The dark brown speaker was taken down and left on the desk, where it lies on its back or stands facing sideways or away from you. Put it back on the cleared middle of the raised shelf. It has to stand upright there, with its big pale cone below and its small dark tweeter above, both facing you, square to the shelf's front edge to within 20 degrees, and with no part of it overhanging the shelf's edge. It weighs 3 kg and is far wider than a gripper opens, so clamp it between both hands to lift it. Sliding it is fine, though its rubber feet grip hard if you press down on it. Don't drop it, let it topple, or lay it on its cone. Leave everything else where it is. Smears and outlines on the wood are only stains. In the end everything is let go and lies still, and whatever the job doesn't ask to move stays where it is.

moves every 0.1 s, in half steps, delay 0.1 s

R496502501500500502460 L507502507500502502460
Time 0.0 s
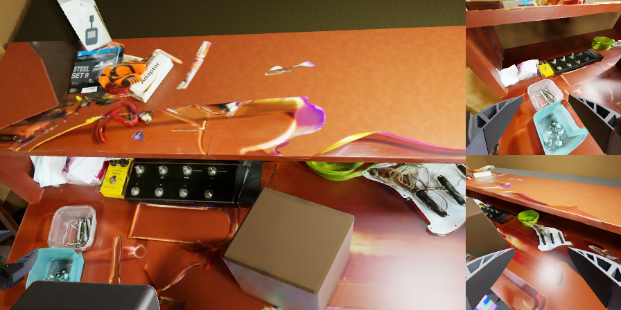C558 R583674303469559575593501537089e551628197 L353702330539557572587503451090e375687224

R494504501499500504460 L517504513498502502460
R484508503497498507460 L538508529499506506460e479484488
R478512504498496511460 L555510542500508510460e471482489
R468520504497496515460 L582514547497512515460
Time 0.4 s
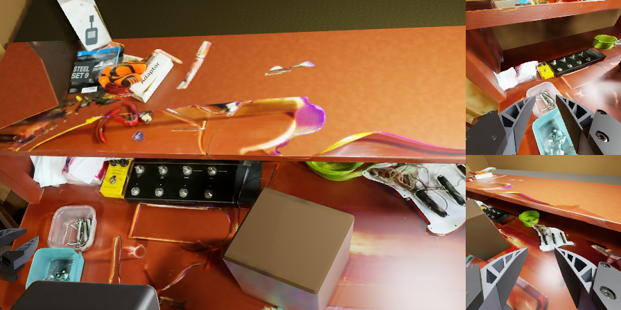C558 R581676304467559574592505538037e551628197 L358703335538558572586506449038e373686224

R462524505495496517471 L596512557499514518470
R456526506494496520490 L611506560507518517488
R452526507494494522500 L617504559509518517500
R451526507494494522500 L622508550511520514500
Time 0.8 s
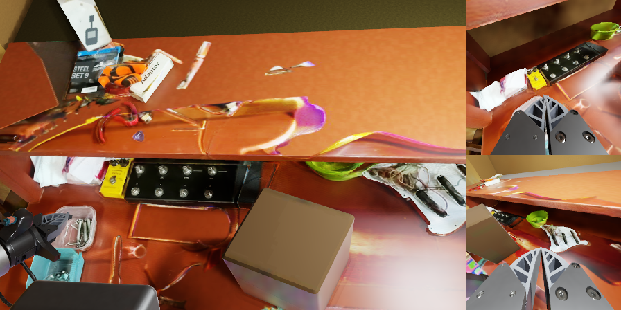C558 R572681305456556570589519540000e553629199 L380707347537563569579518441000e371687227

R451528507494494522500 L624510542513522514500
R446530506494496523500 L626514529515524513500
R444530505493496526500 L630512520518524511500
R442530503493496526500 L631512502522524508500
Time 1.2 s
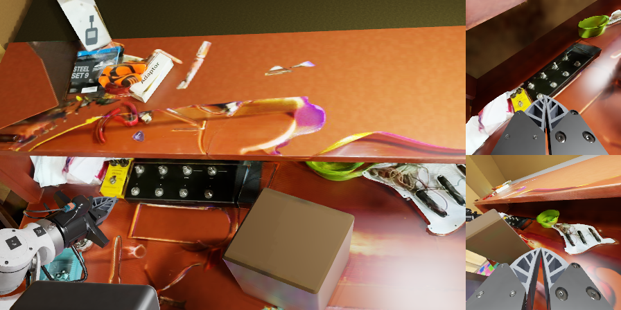C558 R562687306445551567584536542000e555630202 L404710354541559569566533433000e373689230

R438530504493494528500 L632508489525526505500
R433532503491496530500 L626506466528526499500
R431534501491496530500 L621502449531526494500
R429534499491498530500 L608498426528526485500
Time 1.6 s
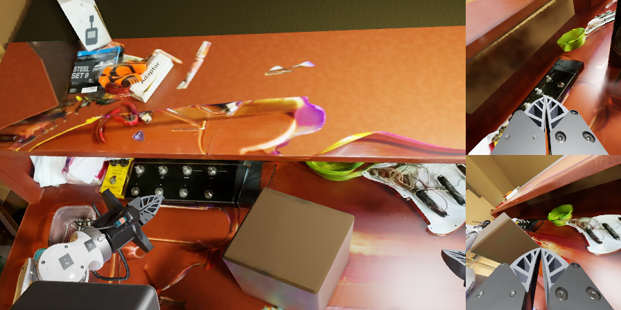C558 R551692306435543563575552541000e557631204 L427709351552545573554548431000e376688226

R427532502491498530500 L600492414526528477500
R427528502491500530500 L582486405522528467500
R427526500492500532500 L571482401517528462500
R435522500493500528500 L551486417509524464500
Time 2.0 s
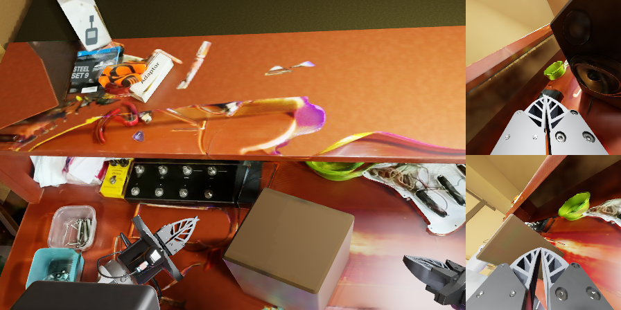C558 R536698306427531561561570538000e559633208 L447704335573517566550553432000e377682215

R444518505494500523500 L540488433504522467500
R463508507497502515500 L525492459502516477500
R476504504498500509500 L516500477500510488500
R489500504 L508500490501504494500
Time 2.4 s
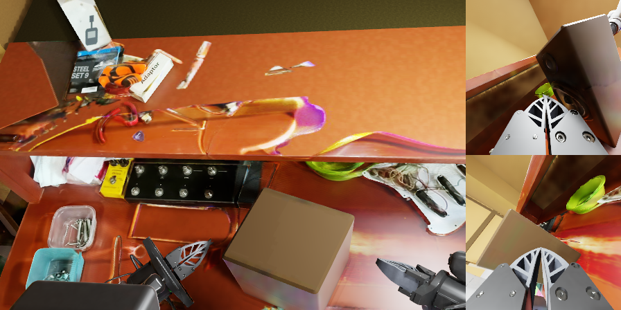C558 R527701307424523561551579535000e561635211 L454701323583499556550546427000e375679213

R494500503 L504500497
hold
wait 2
R493500505499502504500 L509498496497504494500
R486500511499502506500 L519498490494510489500
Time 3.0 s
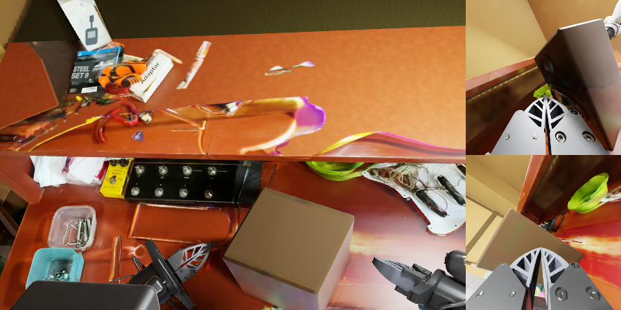C558 R526701308423521561549580534000e562635212 L455701322584497555550544426000e375680214

R467502520496502513500 L537502479485522476500
R455504529492504522500 L552504472477530466500
R459504520490502522500 L543506480476530468500
R469504510490502520500 L531502490474528472500
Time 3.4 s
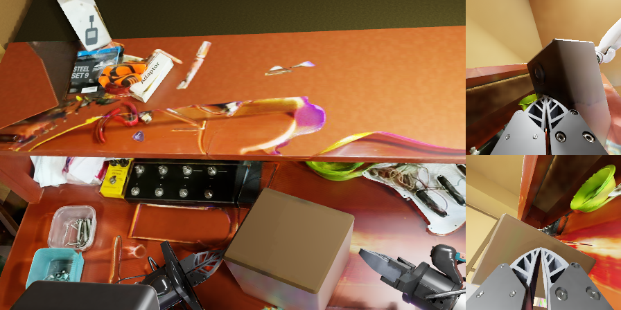C558 R520701312423515562541586530000e564636216 L463701317590486542545524414000e373684220

R483502505492502514500 L516502497478520482500
R489502504494500509500 L509502496485514487500
R493500507495500507500 L506504491488512490500
R495500507497500507500 L506504487489510494500
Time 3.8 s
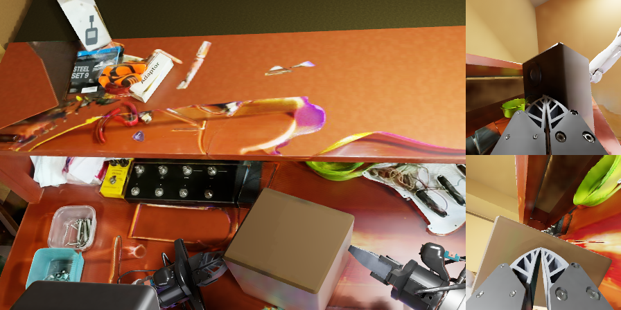C558 R516701314423510563533591525000e565637220 L466701316592478533535505406000e371687228

R497498507497500505500 L505502485491508496500
R498498509499498504500 L506502480491510496500
R496496511499498504500 L509502474491512494500
R495496515497498505500 L510502468489512494500
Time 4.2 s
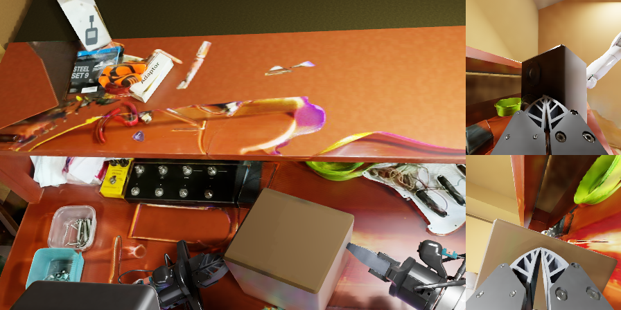C558 R515701315422509562529593524000e566637223 L466701315592476531531497405000e370687229

R493494518497498507500 L511502463486514492500
R492494520497496507500 L511500459482516491500
R490494520495494507500 L509498462480514492500
R488494521493494507500 L507498460480514490500
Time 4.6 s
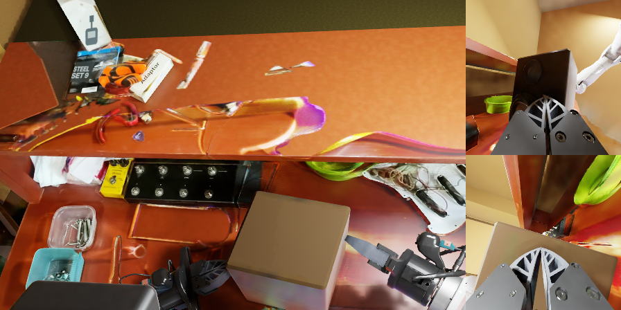C558 R515700319421507561525595520000e568636229 L466701310593474527523483404000e369687229

R488494521493494507500 L507496462480514490500
R485494519493492507500 L508498466478514490500
R485494519493492507500 L510498468478514490500
R483494517493492505500 L510498468478514492500
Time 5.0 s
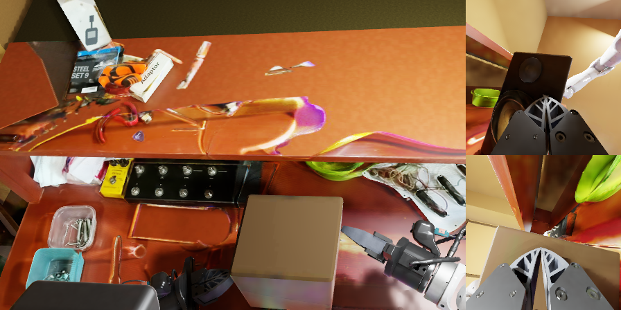C558 R514700323419506559520597517000e570635236 L467700306593471525515469406000e368686228

R483496516493492505500 L510498470478516494500
R482496514493492505500 L512496469480518494500
R482496512493490505500 L513496471482518493500
R482498512493490505500 L514496475482518493500
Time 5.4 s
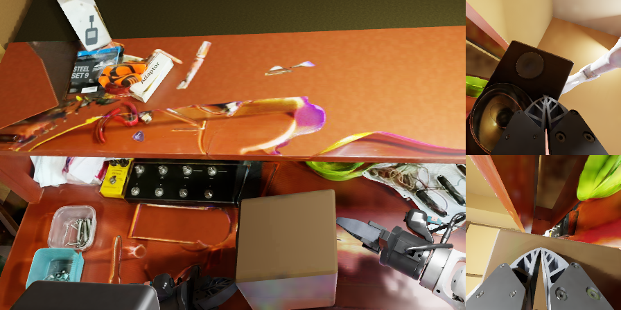C558 R512699327417506556516598512000e571633244 L468700302593470520505454411000e367686229

R480498512493490505500 L512496479483520495500
R480498510491492504500 L512496479483520495500
R479498508491492504500 L513496481483520497500
R477498508493490503500 L513496481485520497500
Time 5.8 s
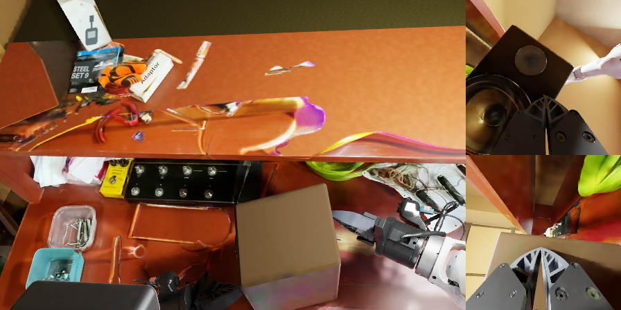C558 R510699330415507552513599508000e571631252 L470700299594469513492443418000e366687231

R477498506493490503500 L511494482487518498500
R477498506493490503500 L511494482485518499500
R477498506491490506500 L511494482486518501500
R477498506491490506500 L513496483488516500500
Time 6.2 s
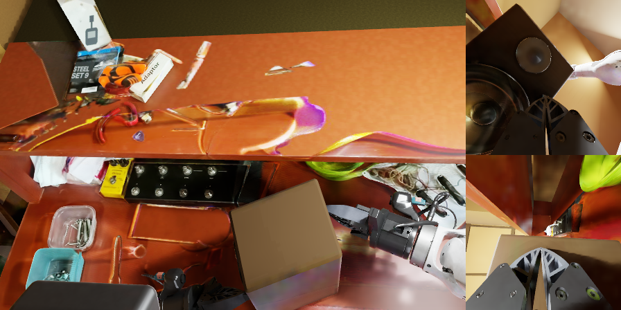C558 R507699333412508548510599503000e570630258 L472700296595470505483434427000e366688234

R476498504493492503500 L513496485488514500500
R476498504493492503500 L513494485486514501500
R474498503493490503500 L514494487484510503500
R474498503493488503500 L516494489485508505500
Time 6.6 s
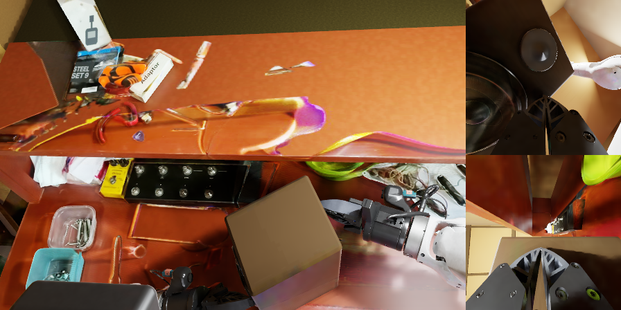C558 R503699336410508543508600498000e569630264 L474700293596472498477426437000e366688236

R474498501493488503500 L519492490485504505500
R473498499493488503500 L519492492485502505500
R473498497493490503500 L519490494483500507500
R471500495494488503500 L520490496483498507500
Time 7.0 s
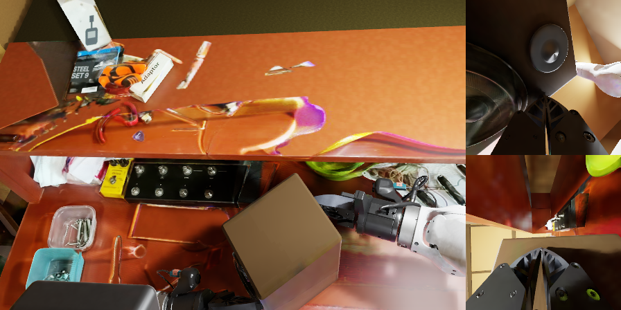C558 R500698337408508539507600495000e568629268 L477700291597476498479418446000e366688235

R471500495494488503500 L518490497485496507500
R471500495493490503500 L516490497485496507500
R473502497493492503500 L511490494487500507500
R473502497495494505500 L507490493489502506500
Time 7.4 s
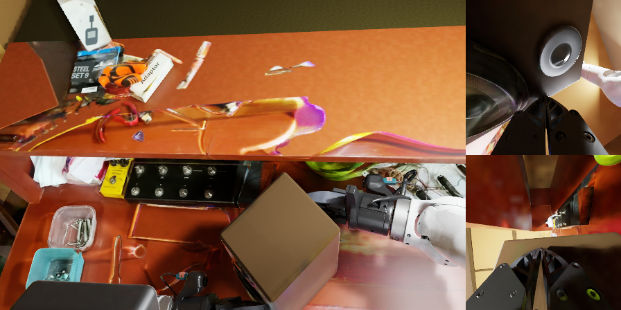C558 R497698338406508534506600493000e566629272 L481699290598483502485411456000e367687231

R478504504497500505500 L502492487491504506500
R483506509499504504500 L499496484493506505500
R503506516502512502500 L488500482498512502500
R524504520506518501500 L476502482502516502500
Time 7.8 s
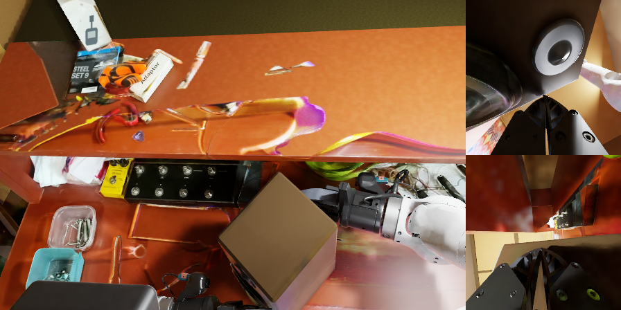C558 R494698341407506537503600492000e566630275 L481698287599486499487409462000e366686229

R530500510508514499500 L476506492507510503500
R528496497507506497500 L482504503508504500500
R516496497 L491502504506502501500
R506498499 L496504503
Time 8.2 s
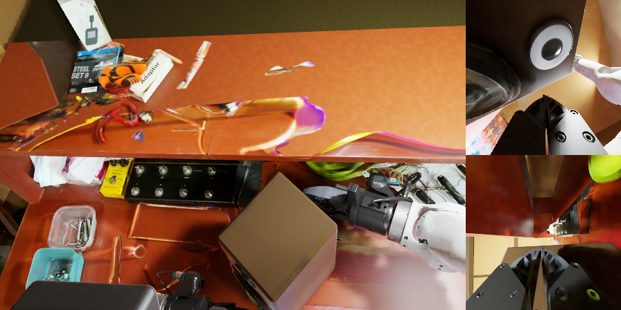C558 R499699342410506544504600496000e567631271 L478698286599486492484410459000e363685232

hold
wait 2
R511500496503502495500 L493504505506500501500
R521502492506502491500 L486504513511498502500
R543504482515500483500 L471506530525496503500
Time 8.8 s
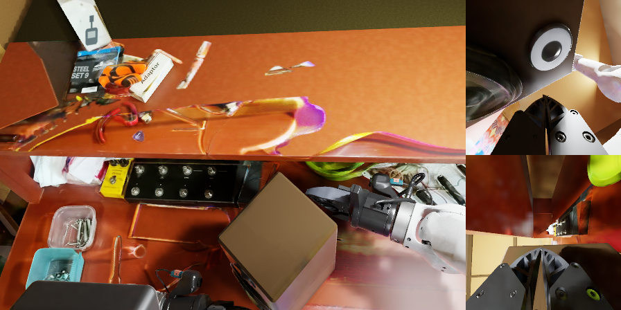C558 R501699342411507544507600498000e568630269 L477698287599487492485411456000e362685234

R560506470524500475500 L459506542537496503500
R567496447533494469500 L444508559552496506500
R561486423536488465500 L434508570560494507500
R558478420539492458500 L436508571562494506500
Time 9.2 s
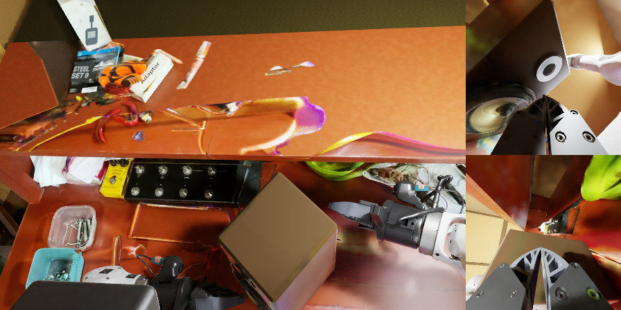C558 R511700332410517541526595518000e570631252 L468699296599492492489429431000e357684239

R556476420542496455500 L442510568558496505500
R551458423552510462500 L454506568557496499500
R545450416557520467500 L464504568557494497500
R523448406558522475500 L482500565554494496500
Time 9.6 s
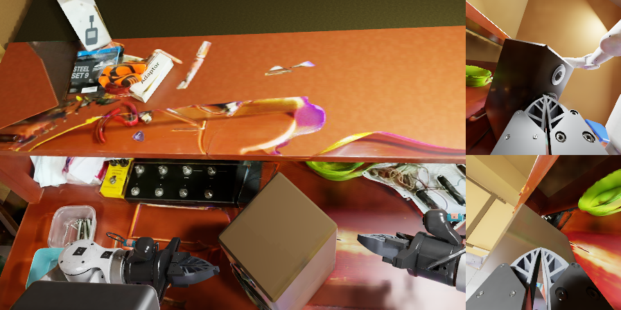C558 R522695314418530548553571546000e560643215 L457700310600496494493465407000e355684246

R504448404559520479500 L494498562552494494500
R486466417560522483500 L511496559549496491500
R477484433560524484500 L521494557547498489500
R469502457551522488500 L529492547541498488500
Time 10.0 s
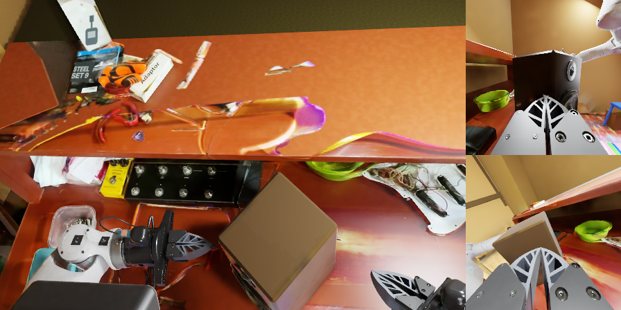C558 R522687297430516570570536562000e535646188 L456700322600493495495502400000e360689253

R471512477543520492500 L530492539533498490500
R470518493537518493500 L528492529529500490500e522510543
R472524503533518492500 L526490528527502491500e516506544
R468528514531518490500 L525492526527502491500
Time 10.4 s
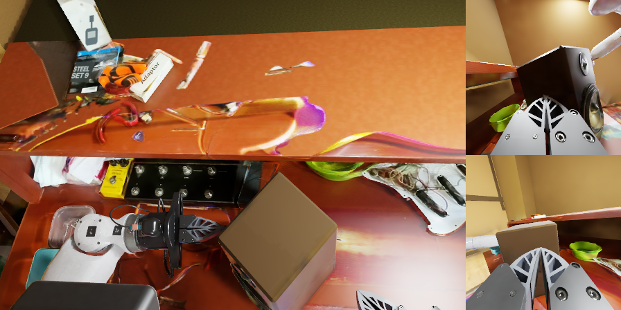C558 R516689293441497580580510559000e516654182 L462699329599487493497526404000e367693261

R463532519531518490500e443550513 L527492525528502489500
R457530529531516492500e445556521 L528494519526504489500
R451530534527512493500 L528494517524504489500e522502543
R463520529520510496500 L523494512517502493500e508498533
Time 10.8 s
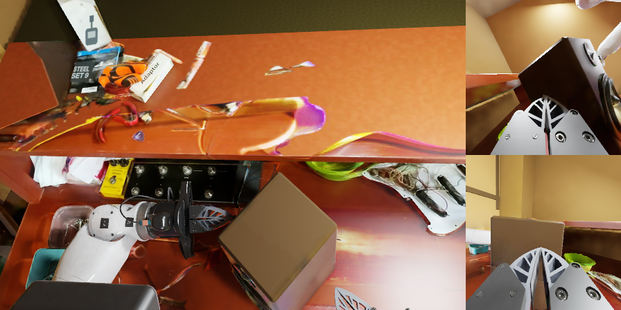C558 R507695297449484584586490550000e505663185 L467698333598482489498545411000e372694269

R475512521512506500500 L515496505509502496500
R490506510 L506500501
R499502504e485508505
Re486504503
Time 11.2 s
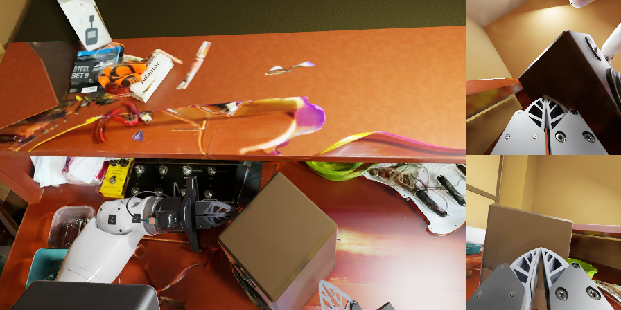C558 R502697300451477584587485547000e499669188 L469697334597480486499551414000e373694273

hold
hold
hold
R497502505500502498500 L505500495500502500500
R492502510 L508500488500504498500
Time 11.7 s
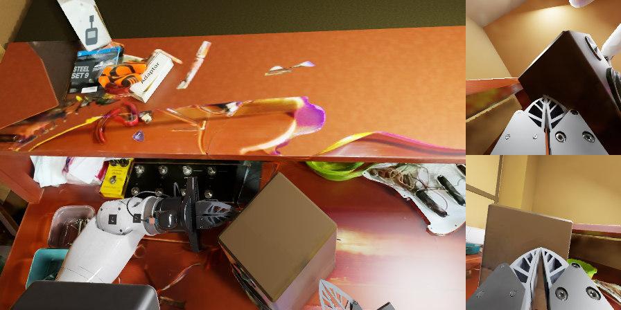C558 R503698301451478585587485546000e497670189 L469697334597480486498551414000e374694273

R488498512502504498500 L510502486502508498500
R488498514504504497500e465512511 L510500488501508496500
R490496512e466512513 L509498494501506496500
R494496509502504498500 L507498495e492494512
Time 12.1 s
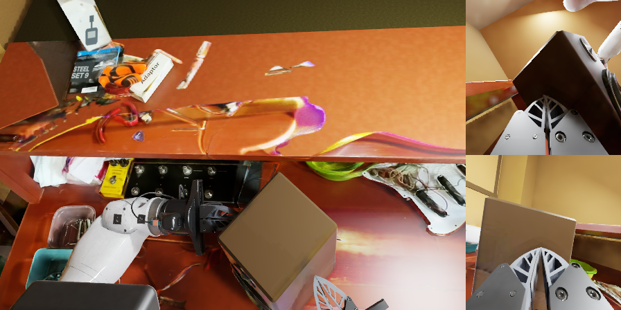C558 R500698303453478585588483544000e493672190 L471698331596478481495552415000e375694274

R493498505 L505498495e487494509
R495496505 L503500493
R495496505 L505498493
R495494505502498502500 L505500493500502500500
